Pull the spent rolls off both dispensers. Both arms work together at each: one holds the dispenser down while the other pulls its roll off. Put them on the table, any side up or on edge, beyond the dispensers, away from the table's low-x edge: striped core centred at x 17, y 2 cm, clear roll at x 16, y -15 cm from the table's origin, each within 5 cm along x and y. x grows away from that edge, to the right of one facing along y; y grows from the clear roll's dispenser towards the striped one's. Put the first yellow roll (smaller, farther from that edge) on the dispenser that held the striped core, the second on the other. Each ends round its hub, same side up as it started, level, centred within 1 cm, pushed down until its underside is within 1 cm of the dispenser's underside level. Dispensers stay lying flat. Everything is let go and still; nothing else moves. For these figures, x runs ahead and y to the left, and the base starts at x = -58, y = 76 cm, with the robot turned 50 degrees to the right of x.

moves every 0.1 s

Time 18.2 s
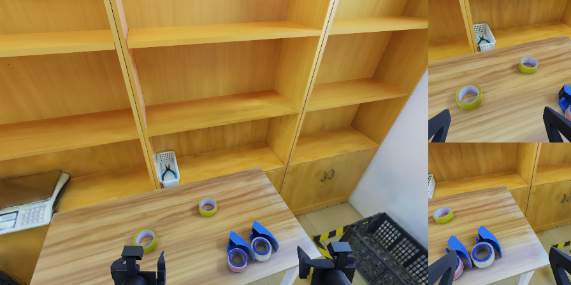C538 R572656324497535593600502502090e569647166 L451658322501538593600501498089e456646164 E500538

B512483509
B512483510
B512483510
B511483510
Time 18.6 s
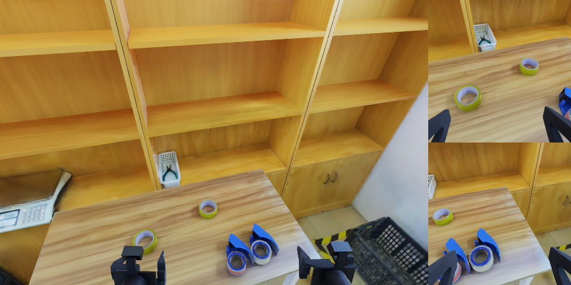C538 R572656324497535593600502502090e569647166 L451658322501538593600501498089e456646164 E500538

B511483510
B511483509
B512483510
B512483510
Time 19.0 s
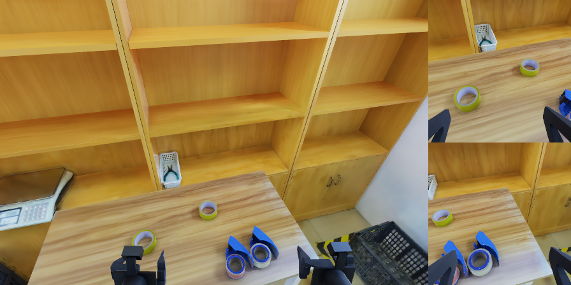C538 R572656324497535593600502502090e569647166 L451658322501538593600501498089e456646164 E500538

B512482510
B512482510
B511482510
B511483509
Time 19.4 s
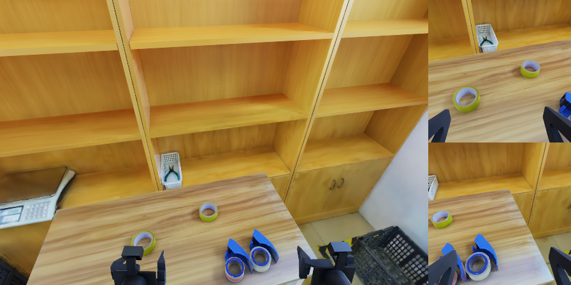C538 R572656324497535593600502502090e569647166 L451658322501538593600501498089e456646164 E500538

B511483509
B512483510
B512483510
B512483510
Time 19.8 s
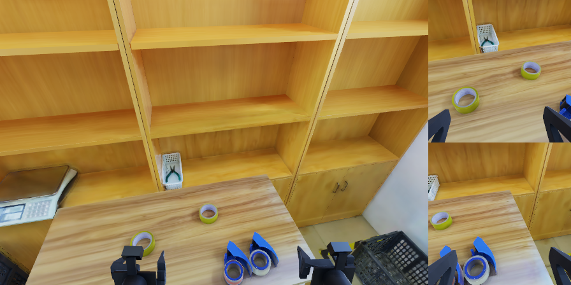C538 R572656324497535593600502502090e569647166 L451658322501538593600501498089e456646164 E500538

B511483510
B511483509
B511482509
B511482510
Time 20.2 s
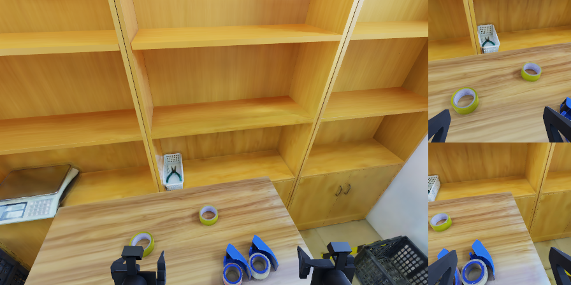C538 R572656324497535593600502502090e569647166 L451658322501538593600501498089e456646164 E500538

B512482510
B512483510
B512483510
B511483510
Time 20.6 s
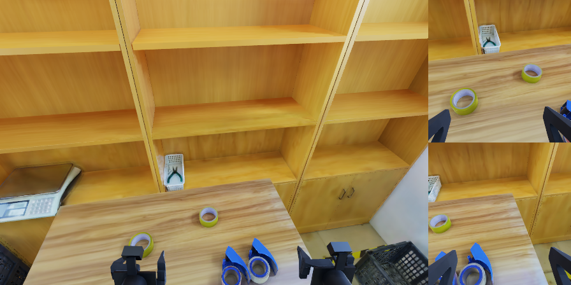C538 R572656324497535593600502502090e569647166 L451658322501538593600501498089e456646164 E500538

B511483510
B511483510
B511483509
B512483509
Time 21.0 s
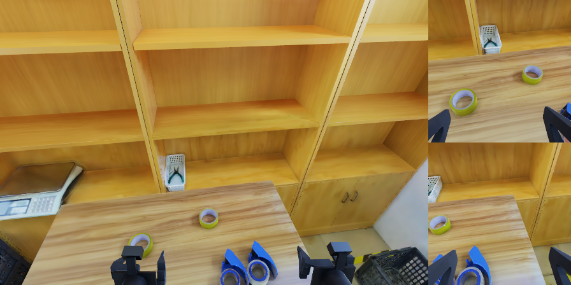C538 R572656324497535593600502502090e569647166 L451658322501538593600501498089e456646164 E500538

B511482510
B511482510
B511482510
B511483510
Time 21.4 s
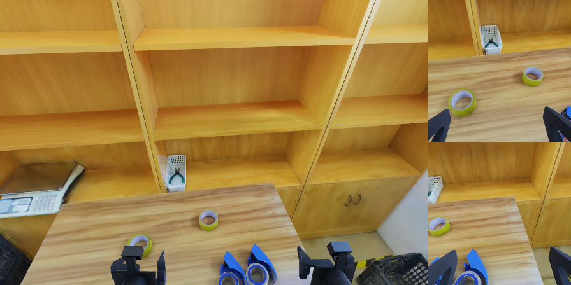C538 R572656324497535593600502502090e569647166 L451658322501538593600501498089e456646164 E500538

B512483509
B512483509
B512483510
B511483510
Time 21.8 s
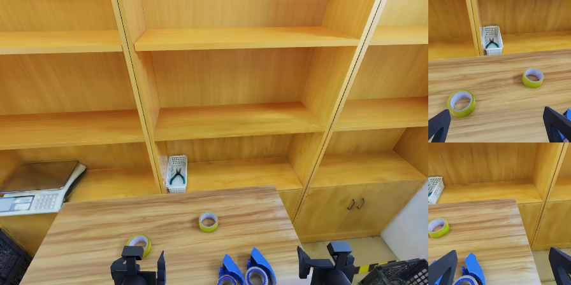C538 R572656324497535593600502502090e569647166 L451658322501538593600501498089e456646164 E500538

B511483510
B511483510
B511482510
B511482509
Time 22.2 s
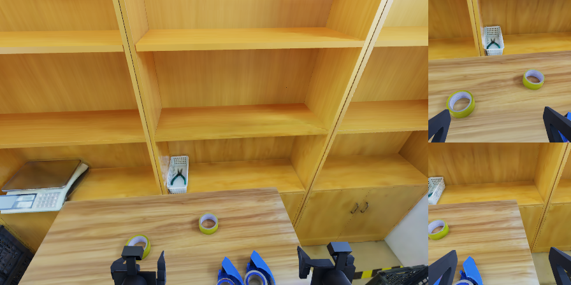C538 R572656324497535593600502502090e569647166 L451658322501538593600501498089e456646164 E500538

B511482509
B511482510
B511483510
B511483510
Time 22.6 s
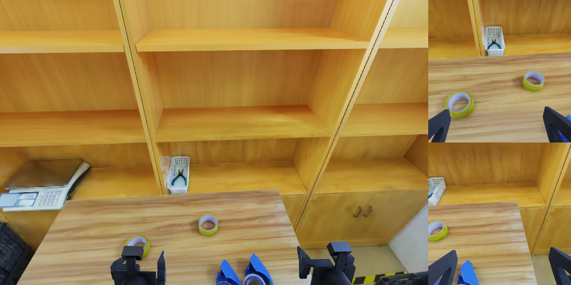C538 R572656324497535593600502502090e569647166 L451658322501538593600501498089e456646164 E500538

B511483510
B511483509
B508487506
B506491504
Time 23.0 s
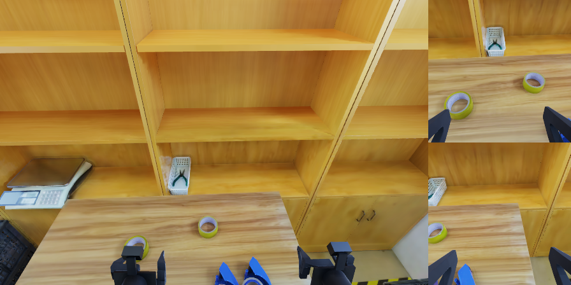C538 R572656324497535593600502502090e569647166 L451658322501538593600501498089e456646164 E500538

B503494502
hold
hold
hold
hold
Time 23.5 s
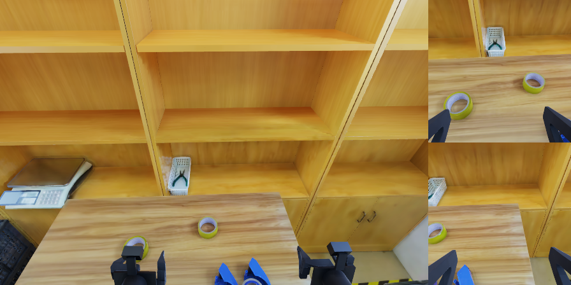C538 R572656324497535593600502502090e569647166 L451658322501538593600501498089e456646164 E501541

E556626
E556626
E531584
E500520
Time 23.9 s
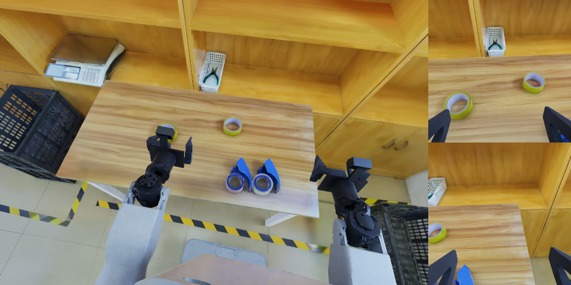C563 R588649309516535592598502483090e554640154 L470651331520538591598501478089e443639175 E511563

hold
hold
R496503501499497500460 L504503497499501500500
R492507503498494499460 L507508494499502501500
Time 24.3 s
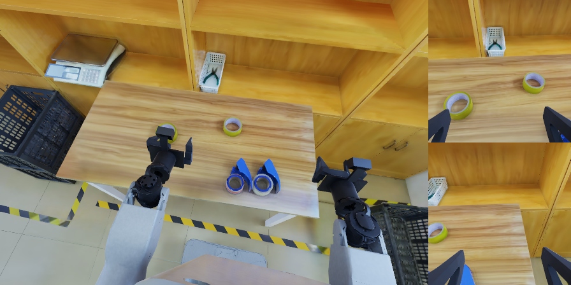C563 R587650310514536592599502485065e556640154 L470651331520538590598502478089e443639175 E511563

R483516506495486498460 L513520488497504501500
R475523508493480497460 L520532481495507502500
R472527510492476496462 L525539476494509502500
R471529512492475495478 L526542474495509503500
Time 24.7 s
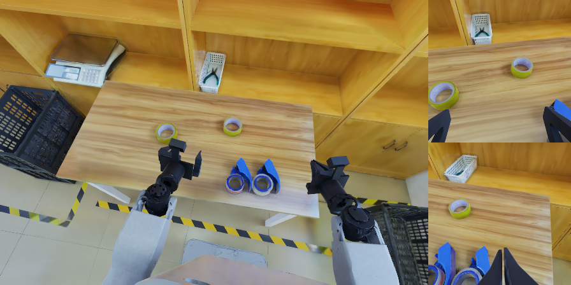C563 R578658312492544590600500509002e569640155 L477661325526543587595502470089e440637172 E511563

R470531513491474495500 L527543474494509503500
R472530513491474495500 L528544473494509503500
R473529514492474495500 L527543474494509503500
R475529514493474494500 L527543474494509503500
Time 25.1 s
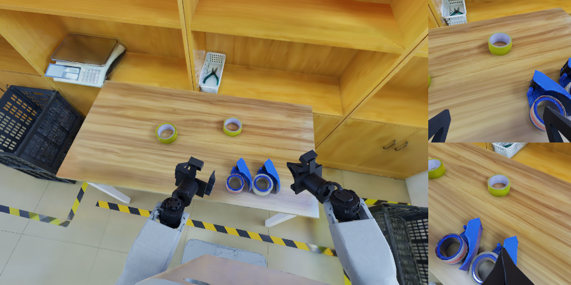C563 R563672315462555574589500546000e589641166 L489678315535550579591503458089e437635170 E511563

R476526514493476495500 L527543475494509503500
R489515512496485496500 L516525485497506501500
R490512513497486496500 L516525487497506501500
R490510509497489497500 L509514494499503501500
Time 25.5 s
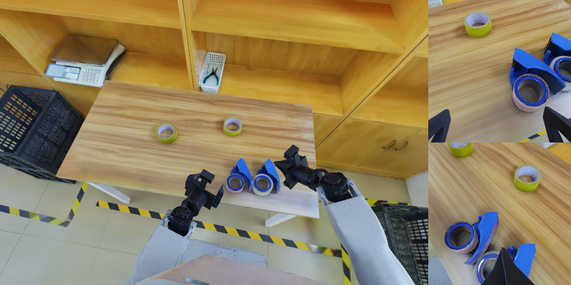C563 R554681319447562558574500567000e601641181 L497691307541556572586502450089e436635170 E511563

R483518507495486498500 L517525493497505502500
R491510510497489498500 L513517495497504501500
R486514511496486497500 L521525495496506501500
R490510510497488497500 L513515498498504501500
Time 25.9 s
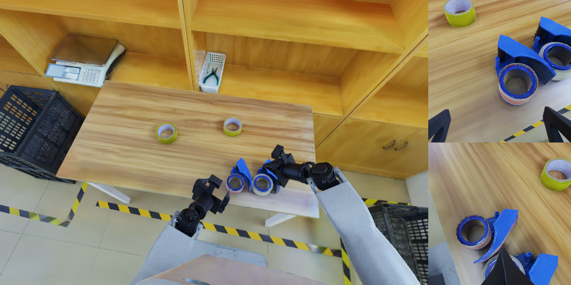C563 R546688319439567541560505580000e604640192 L503700304545559567583501444089e437637173 E511563

R487514512496486497500 L517525501498505502500
R489509511498488498500 L512514502499504501500
R485514512497486498500 L520524502497505502500
R488510510497488498500 L513513503499503501500
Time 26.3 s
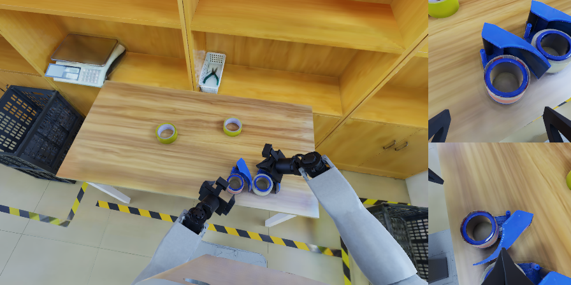C563 R541695321434571525544509590000e606640205 L509709303547562562580500439089e438639177 E511563

R483516511496486498500 L513517504499503501500
R485508511498489499500 L509508503
R483514513496487498500 L513515501498503500500
R487507510497490499500 L509508501
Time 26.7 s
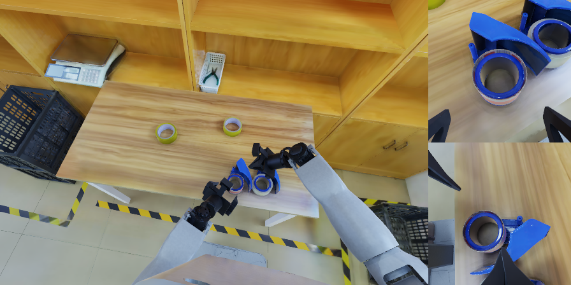C563 R534703323433574506525515596000e603639219 L513716303548565559577500436089e439641182 E511563

R488513510498491498500 L507504502
R487512511499491499500 L505502502
R492516504498493499500 L504502501
R494506505 L503500501
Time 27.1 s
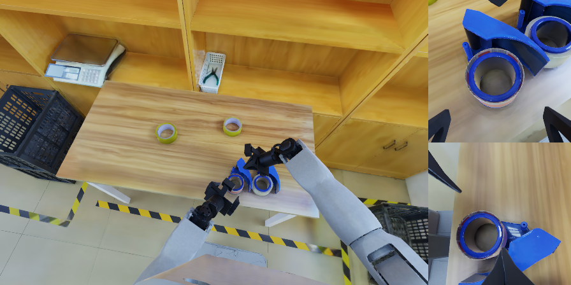C563 R530709325434575497515517597000e599638228 L514718304549565558577499436089e441642183 E511563

R498500503 L502498501
L502498501
L502498501
L502498501
L501498501
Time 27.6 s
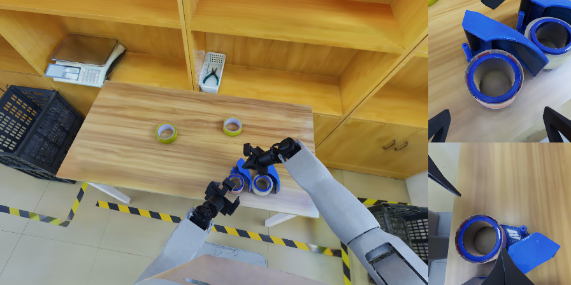C563 R529709325434575497515517597000e598639228 L515717304549565558577499436089e441642183 E511563

hold
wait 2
R500502502 L501500501
R501506502 L502501503
R502514504 L503504507499500501500
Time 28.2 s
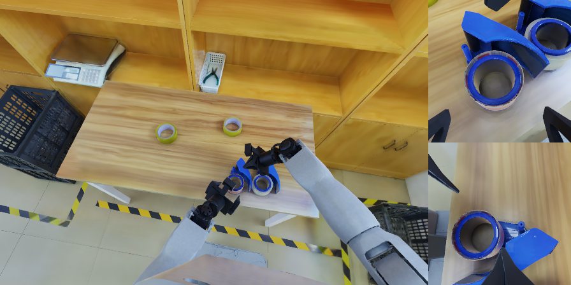C563 R531711326434575497515517597000e597639229 L515718305549565558577500436089e441643184 E511563

R499518505 L504505510498500501500
R498519506 L505505512498500501500
R497517506 L506504513498501501500
R498513504500501500500 L507506511497501500500
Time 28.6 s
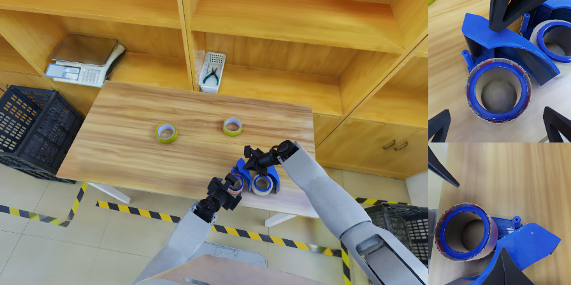C563 R531719328434575497515517597000e594639232 L517720309549566557576499435089e444644189 E511563

R498509502 L506507511
R498507501 L506508511
R498506501 L507509509
R498505501 L508510509
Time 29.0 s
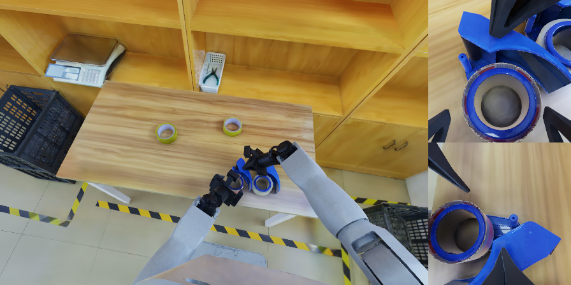C563 R531721329433574497515517597000e592639233 L519724313548568556576499435089e447646194 E511563

R498505499 L509509508
R498503498 L506506506
R498503499 L505504505
R499503498 L504504504
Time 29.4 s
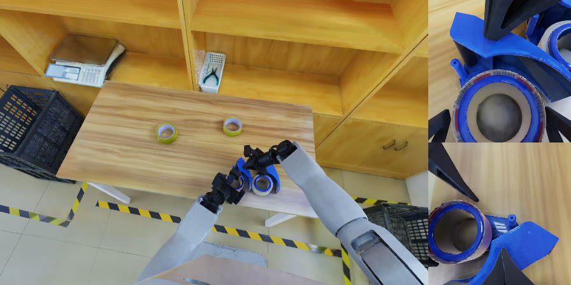C563 R531721329433574498515517597000e592639234 L522727315549568555576498435089e449647197 E511563

R499503498 L504504504
R498503498 L504504504
R499502498 L504504504
R499502498 L503504504
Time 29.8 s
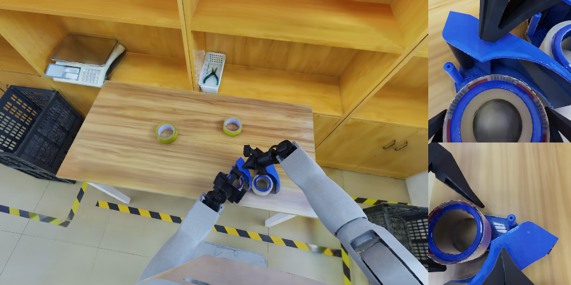C563 R531721330433574498515516597000e592639234 L523729317549568555576498435089e451648199 E511563

R499502498 L502501502
R500502498
R500501498
R500501498
R500501498
R500501498
R500501498
R500501498
hold
R500501498
R500501498
R500501498
hold
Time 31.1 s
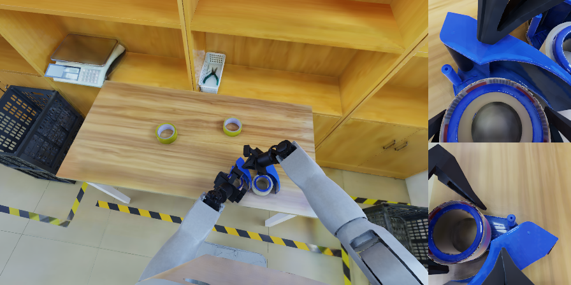C563 R531721330433574498515516597000e591639234 L524729317549568555576498435089e451648200 E511563

L500500500499500501471
L500499500499500501471
L501499500500500500483
L501499500500500500484
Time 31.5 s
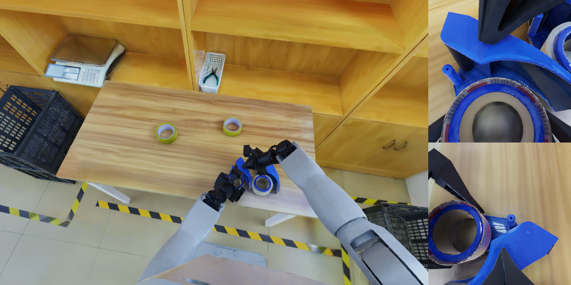C563 R531721330433574498515516598000e591639234 L523729317548568555576498435077e451648200 E511563

R501501498 L501499500500500500484
R500501498 L500498500
R499501498 L499497500
R498502498 L498496500
R497503498 L496495501
R497503498 L496492502
R498503498 L498490501
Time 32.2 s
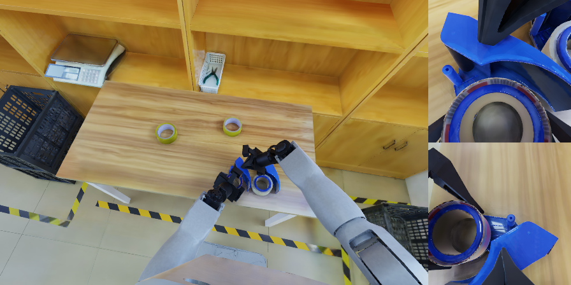C563 R530721330433574498515516598000e591639234 L523729317547569555577499436077e451648200 E511563

R500504498 L500485501
R501504498 L501481502
R502504498 L502477502
R503503498 L500478502
